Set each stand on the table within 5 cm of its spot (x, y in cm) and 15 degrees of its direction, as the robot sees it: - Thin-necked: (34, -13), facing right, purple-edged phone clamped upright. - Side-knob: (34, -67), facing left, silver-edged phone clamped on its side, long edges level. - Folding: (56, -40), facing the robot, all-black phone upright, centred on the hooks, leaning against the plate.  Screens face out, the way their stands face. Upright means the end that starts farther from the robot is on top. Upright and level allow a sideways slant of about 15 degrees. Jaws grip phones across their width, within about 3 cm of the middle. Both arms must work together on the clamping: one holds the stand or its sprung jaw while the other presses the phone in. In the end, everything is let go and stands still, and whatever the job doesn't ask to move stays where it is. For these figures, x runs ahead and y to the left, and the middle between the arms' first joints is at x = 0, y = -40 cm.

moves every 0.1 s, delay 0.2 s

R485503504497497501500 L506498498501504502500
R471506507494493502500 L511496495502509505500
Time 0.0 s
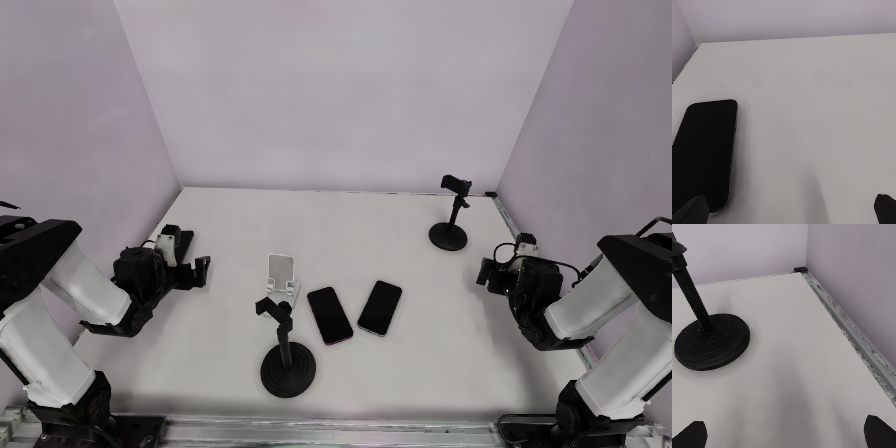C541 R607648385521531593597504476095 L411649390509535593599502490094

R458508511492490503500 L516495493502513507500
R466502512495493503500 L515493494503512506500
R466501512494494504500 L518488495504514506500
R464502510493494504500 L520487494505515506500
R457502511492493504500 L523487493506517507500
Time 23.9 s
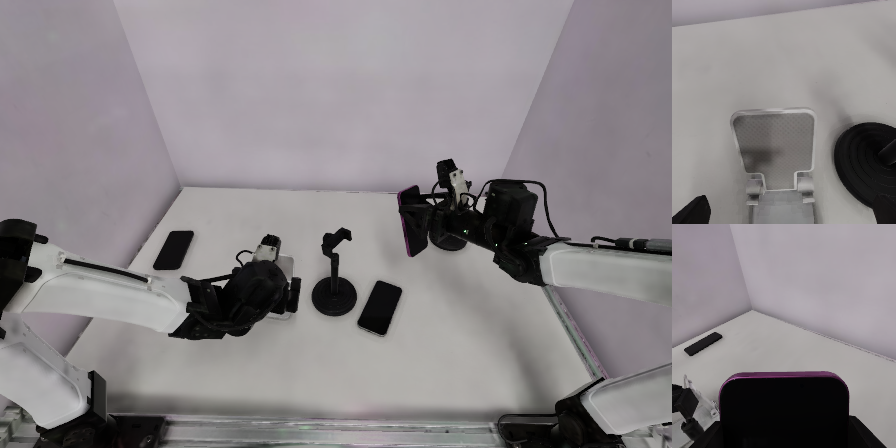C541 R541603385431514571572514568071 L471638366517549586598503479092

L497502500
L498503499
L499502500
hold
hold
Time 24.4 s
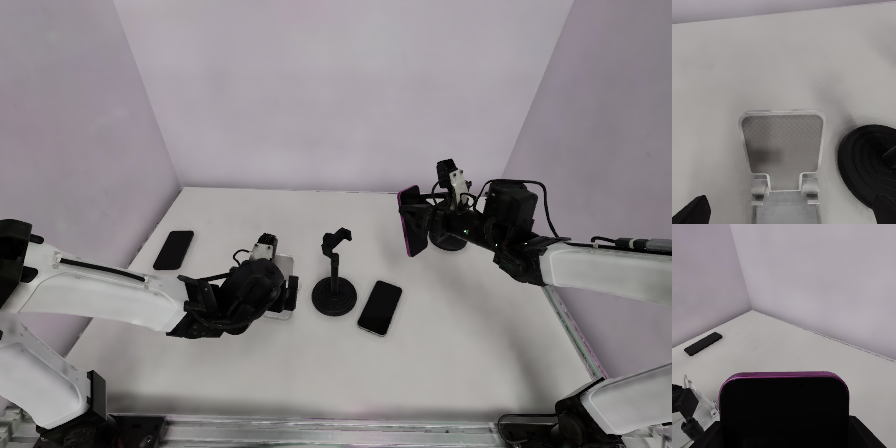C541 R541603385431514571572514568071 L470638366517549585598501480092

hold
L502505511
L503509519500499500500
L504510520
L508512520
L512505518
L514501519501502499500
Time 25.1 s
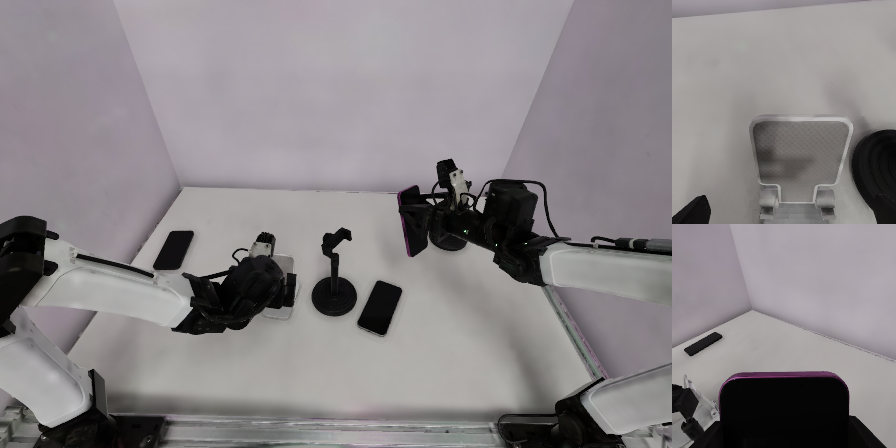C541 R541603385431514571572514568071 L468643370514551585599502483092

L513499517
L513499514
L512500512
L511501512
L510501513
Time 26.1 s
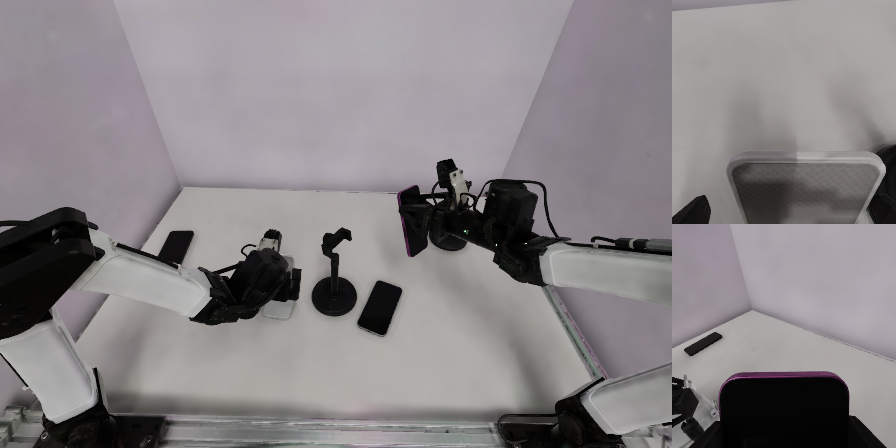C541 R541603385431514571572514568071 L469646377514552584599501483092

L509496506
L508497505
L507498504
L504499503
L502499501
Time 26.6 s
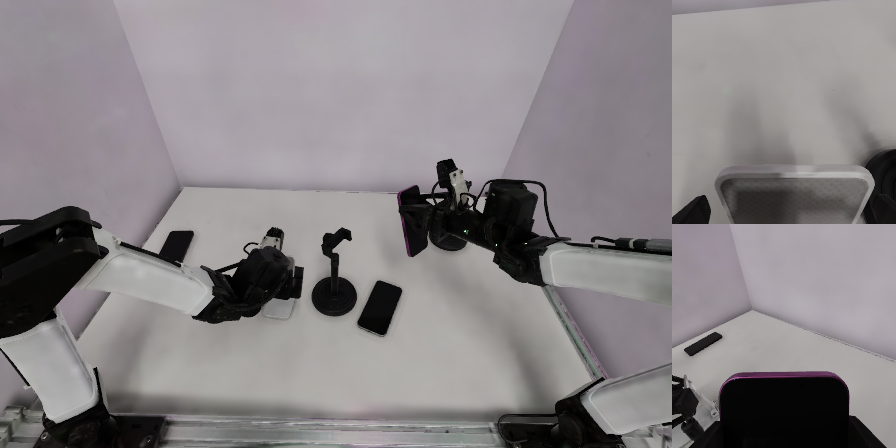C541 R541603385431514571572514568071 L471645378515551585598501482092

hold
hold
hold
L500500500500499500460
L500500500500499500460
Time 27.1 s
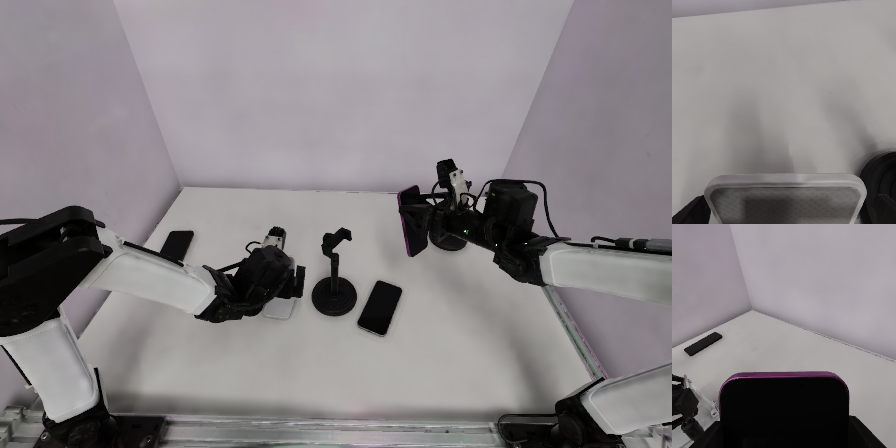C541 R541603385431514571572514568071 L472645379516550585598501481092

L500500500500499500460
L500500499500499500460
L500500499500499500460
L500500499500499500460
L500479500501500499490
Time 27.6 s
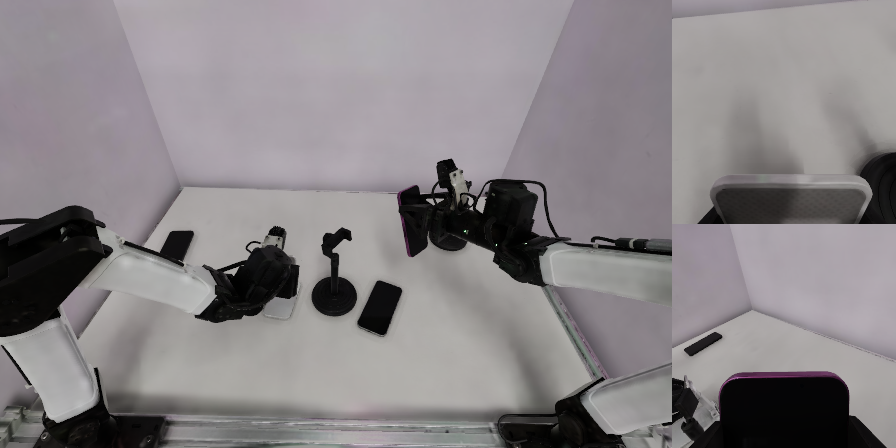C541 R541603385431514571572514568071 L472645379516550585598501481064

L499458500502500498490
L498443509502498497490
L498429518503497494490
L499440532502495495490
L496462539499494498490
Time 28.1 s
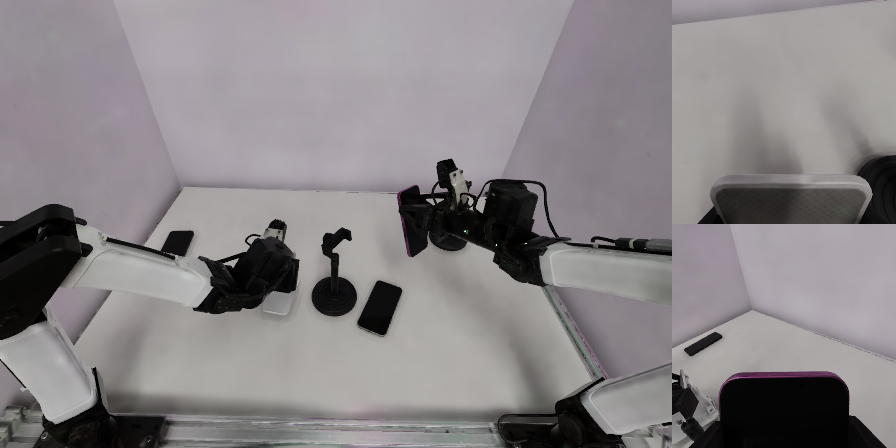C541 R541603385431514571572514568071 L472638380515551585598502482064

L495483537496494501490
L502498537494496504490
L508504537493498504490
L513501539495499504490
L517497539497499502490
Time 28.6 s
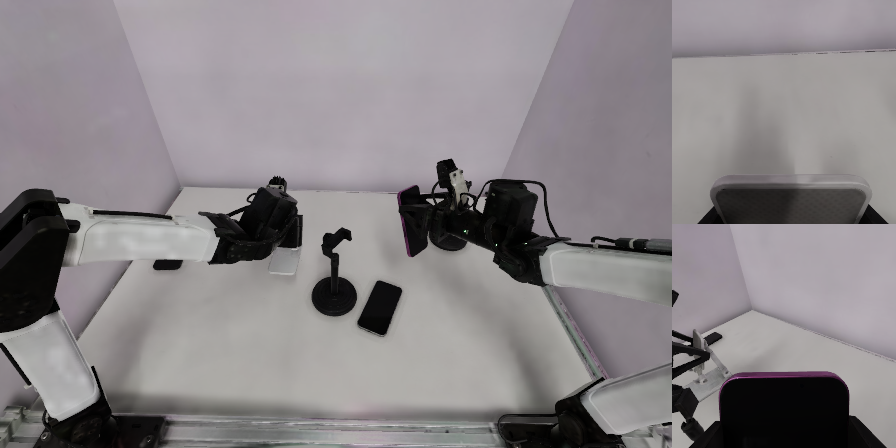C541 R541603385431514571572514568071 L473624395509550586600499490064

L520495538499500502490
L521495536499501502490
L521495537
L520495539500501502490
L517494537
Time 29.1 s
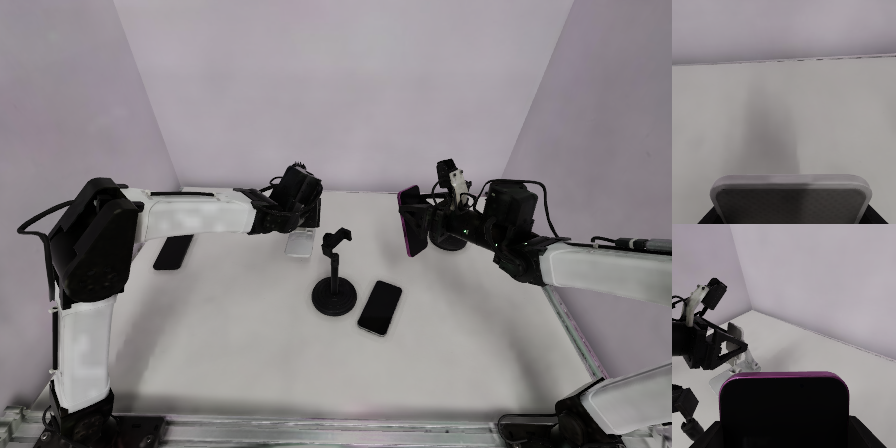C541 R541603385431514571572514568071 L482625411506554584600501492064

L516495537502501501490
L516494537503501500490
L513493533503502500490
L514493535504502499490
L515492536505502498490
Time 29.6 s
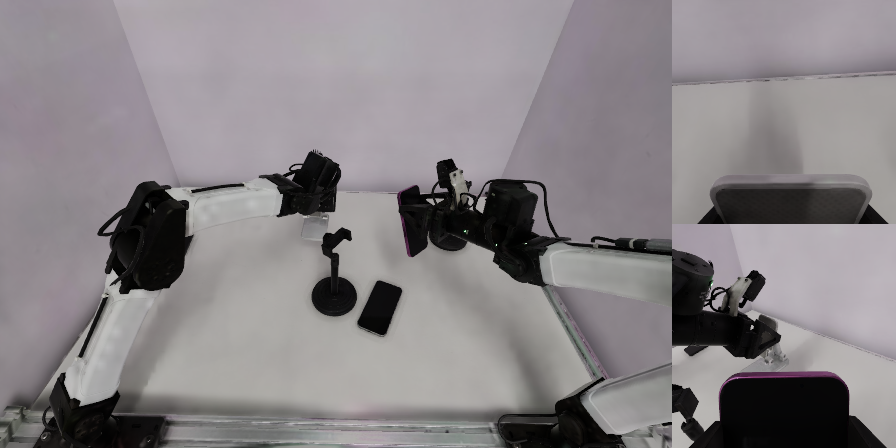C541 R541603385431514571572514568071 L492625427506552585600501493064

L511491528504502498490
L509501524503502498490
L507510520502502500490
L506518518
L504525514
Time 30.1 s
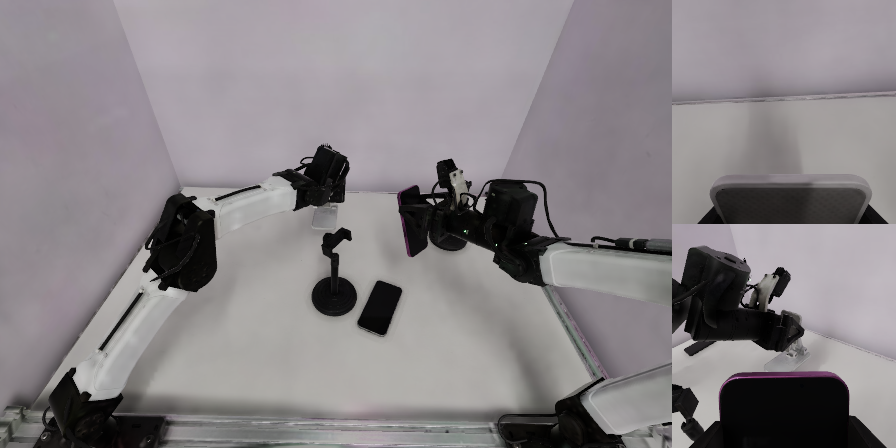C541 R541603385431514571572514568071 L497627438507549587600500492064

L501519508
L501513507502501499490
L501510507503501498490
L501511507503501498490
L500510506503501498490
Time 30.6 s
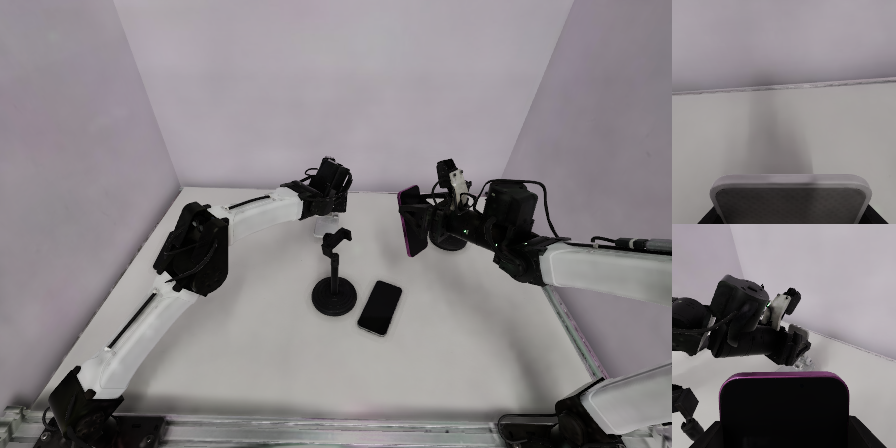C541 R541603385431514571572514568071 L498637439507551586600502491064

L500509506503501498490
L500507506503501498490
L500505506503501498490
L500505506503501498490
L499506506
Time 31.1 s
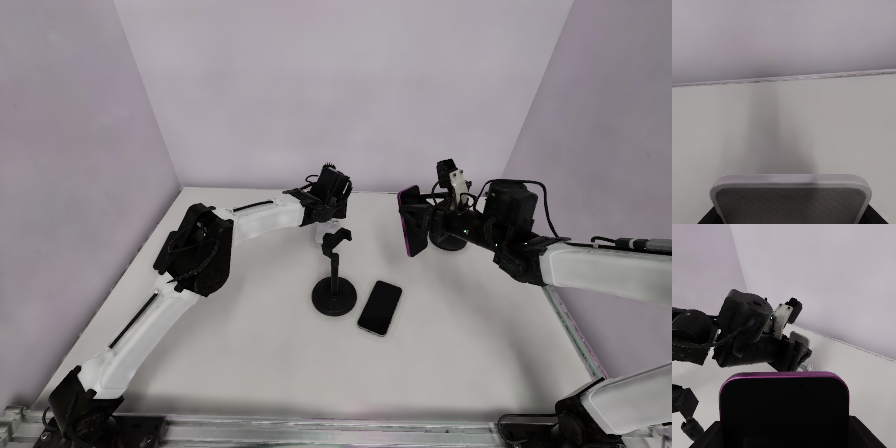C541 R541603385431514571572514568071 L498642439507551586600502491064

L499506505502501499490
L499505505
L499502505
L499499505
L499499505
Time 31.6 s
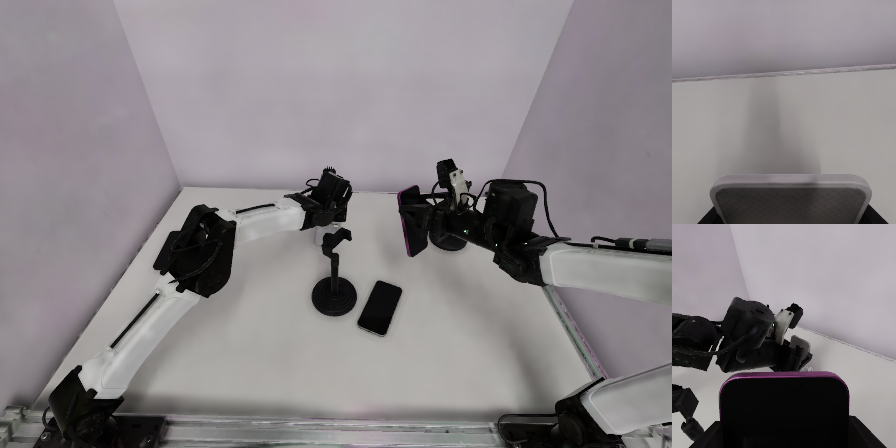C541 R541603385431514571572514568071 L498645440507551586600502491064

L499499505
L499499504
L499499503
hold
hold
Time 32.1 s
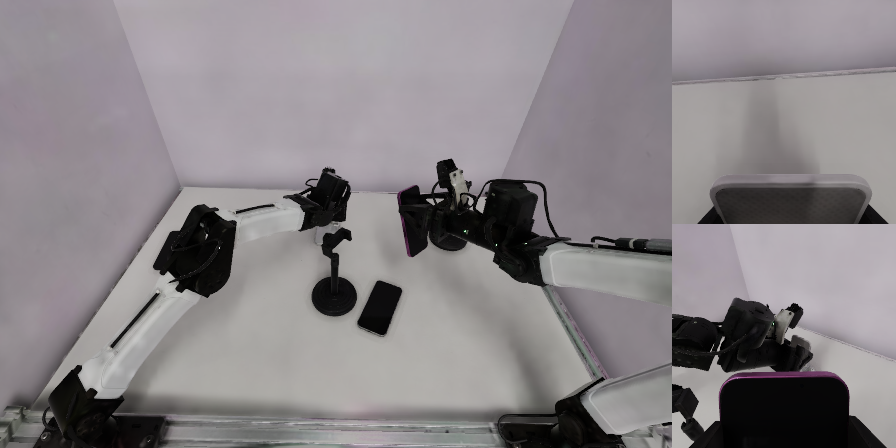C541 R541603385431514571572514568071 L498645441507550586600501491064

hold
hold
R487500492504494503490 L500500499499500500530
R473499484507489505490 L500500499499500500530
R474500484507489505490 L500500499499500500528
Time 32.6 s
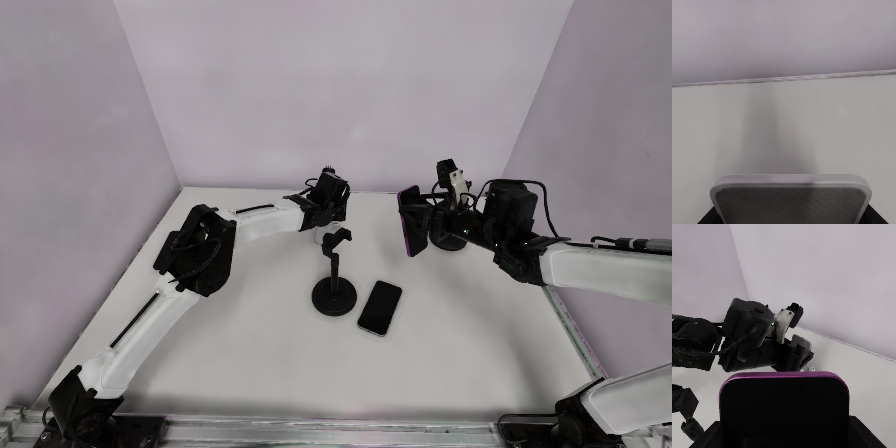C541 R541602386431514571572513568071 L498645441508549587600501490065

R466501477508485505490
R465498474509483507490
R471496477509486506490
R469497473509484507490
R468495470510484507490
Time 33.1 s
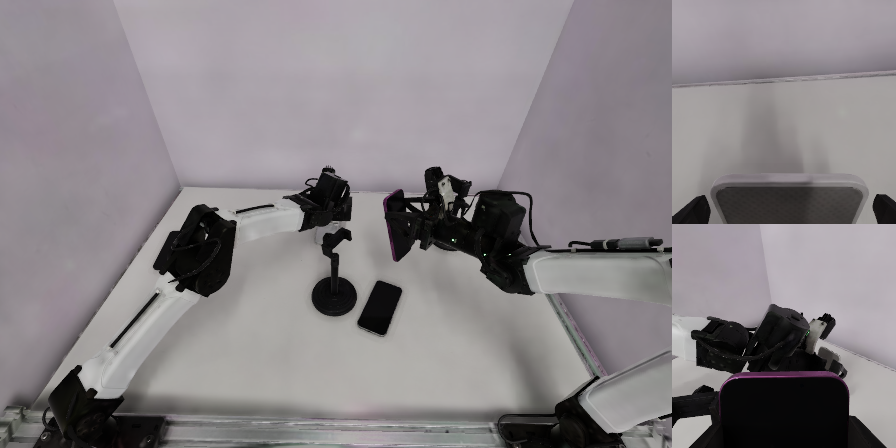C541 R532603380421505562562511578071 L498645441508549587600501490093

R473495474509486507490
R470498470509485507490 L498493488
R469498468509484508490 L497486477
R474498472508486507490 L497484475
R471500469508485507490 L502470476503502496500
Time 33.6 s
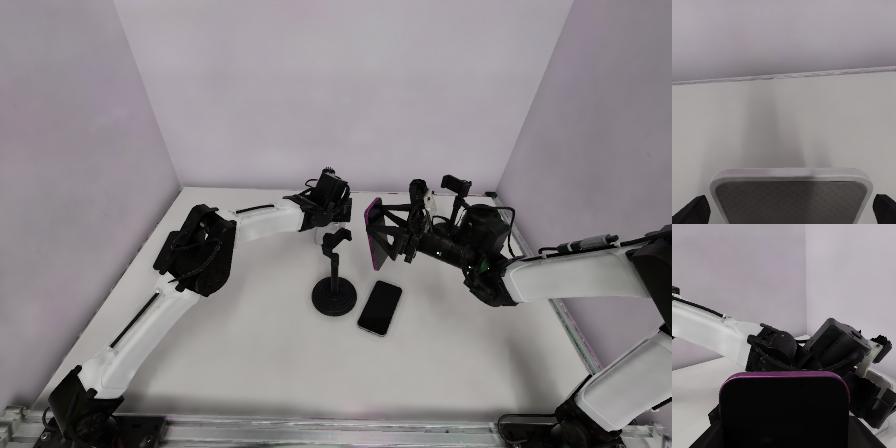C541 R519603371412492546546505589071 L496648439506553585599504490093

R471501469508486507490 L507460480505505493500
R473501471508487507490 L509464480505506493500
R481501478505490505490 L511471479503512491500
R492495488504494504490 L513478479501517490500
R499490495503498504490 L512484477500523489500
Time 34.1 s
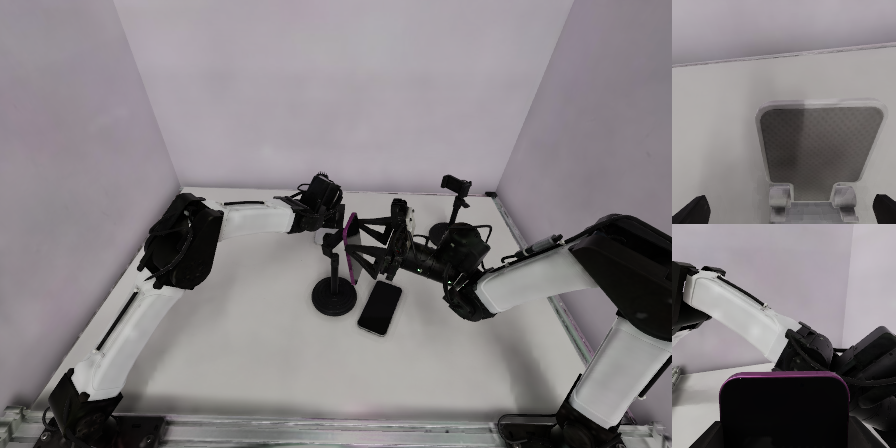C541 R509606362406484531531500595071 L492645432509555583599503488093

R499492496501498503490 L513483479500526488500
R499495498 L511480481502528487493
R499498498 L508478484504528486493
R499499499 L506479481505529486489
R499499499 L508480478506530485493
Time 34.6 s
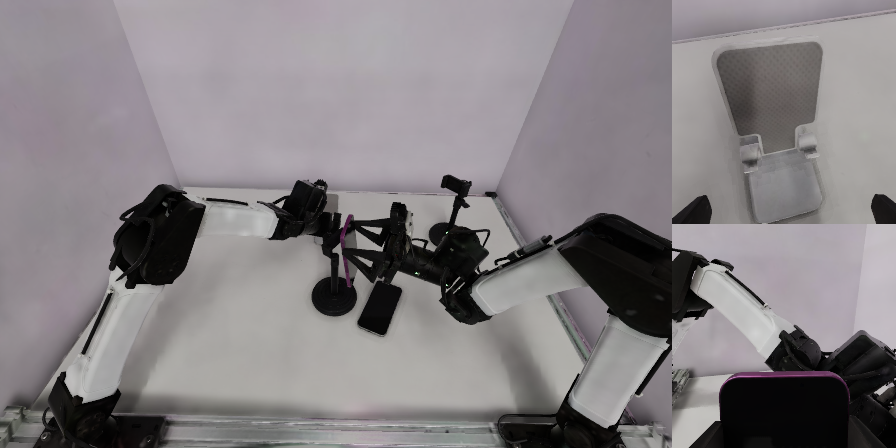C541 R508604360406480527528498596071 L493647422536559573592490463087

L509480474508531485489
L509478472509531485493
L507477470511531485490
L506475468512531484494
L504474466514531484490
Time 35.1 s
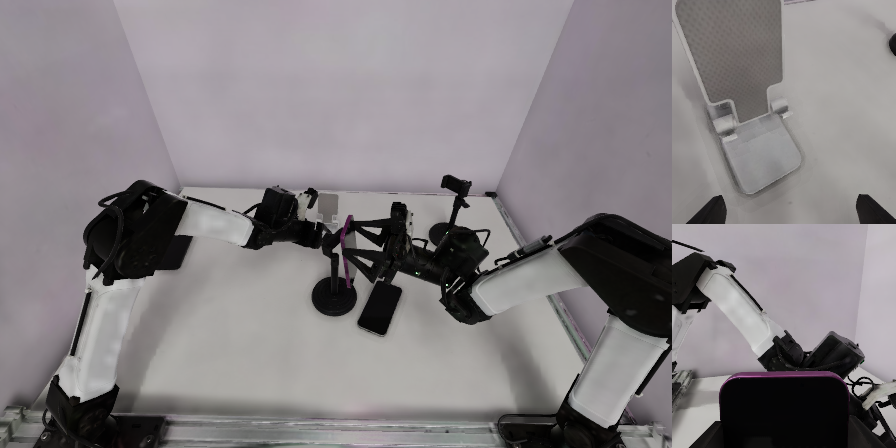C541 R508604360406480527527499596071 L492649415560554559577479440073

L502474464514531484494
L500474462516531484493
L499473459517530484500
L498473456518530484500
L498472454518530484500
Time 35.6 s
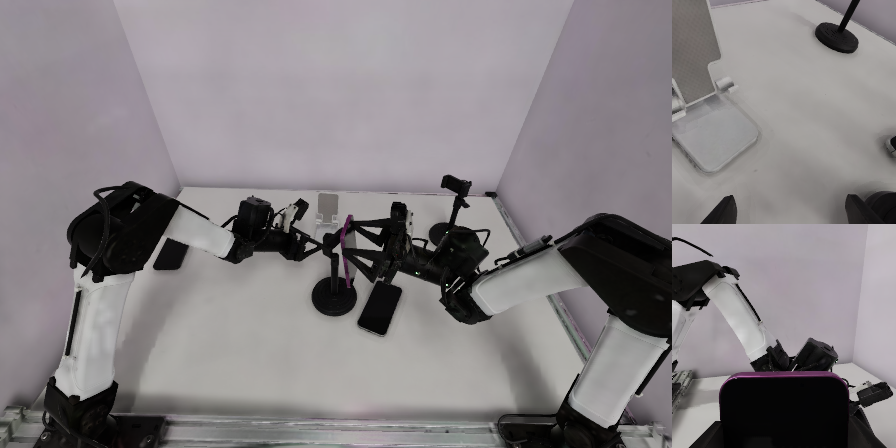C541 R508604360406480527527499596071 L489650404583540539552473419061

L500469453519530485500
L501467453520529485500
L504466453520527486500
L506466457519525487500
L505467463518521488500
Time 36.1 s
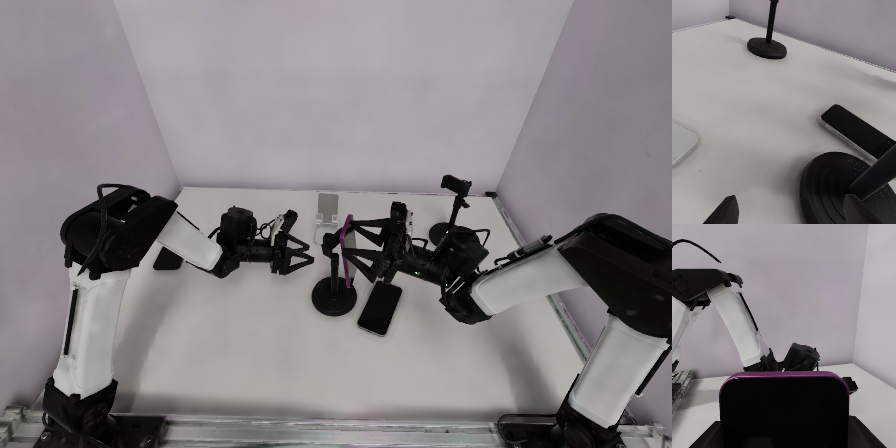C541 R508604360406480526527499596071 L487646390596523517522478405060

L506470468516518490500
L505475470513515492500
L505478473511513493500
L504481476509511494500
L504483478508510495500
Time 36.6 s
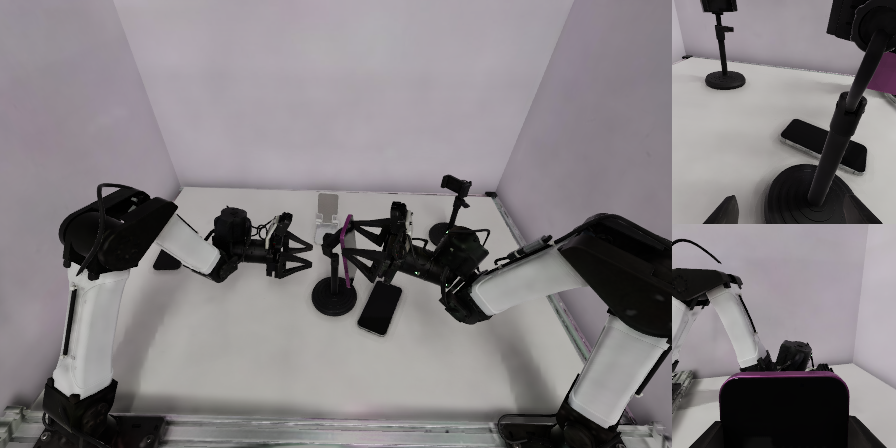C541 R508604360406480526527499596071 L489639382599510500501491400060

L504485478507509496500
L505486478507509496500
L505487478507508497500
L505489481506507497500
L504491483504506498500
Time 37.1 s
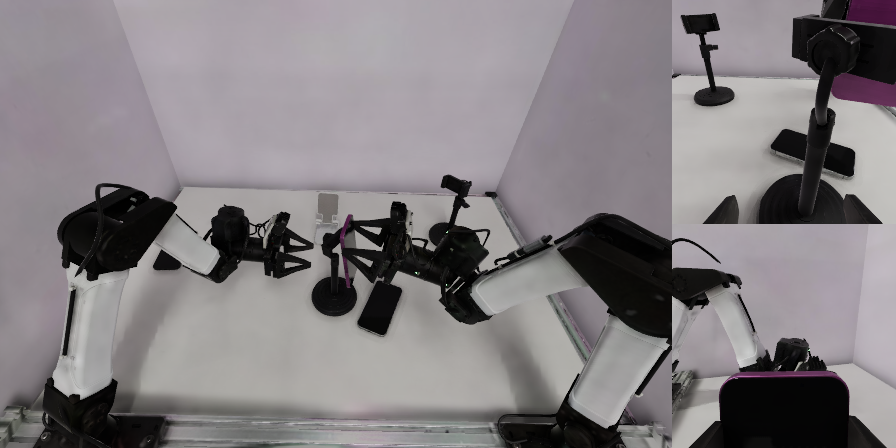C541 R508604360406480526527499596071 L489636380600507495495496400060

L503492485504505498500
L503493486503504499500
L503494487503504499500
L503494487502504499500
L503495488502504499500
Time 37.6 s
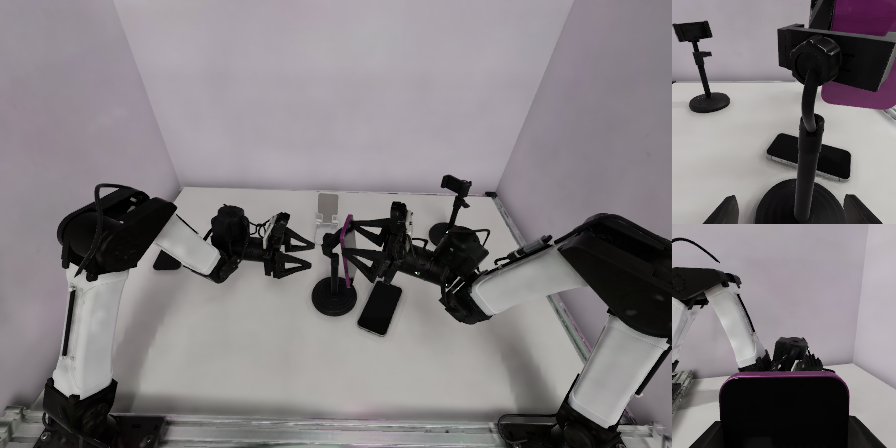C541 R508604360406480526527499596071 L489635378600506493493499400060

L502497492502503499500
L500499496
hold
hold
hold
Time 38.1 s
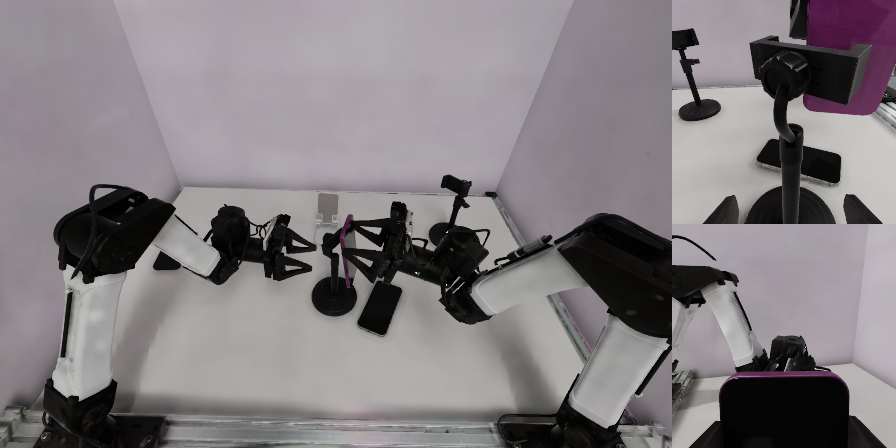C541 R508604360406480526527499596071 L490633375599505489489501401060

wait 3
L511500499
L519501497
L521501497
L523501499500499500492
L521501505500497500492
L519501508500496500495
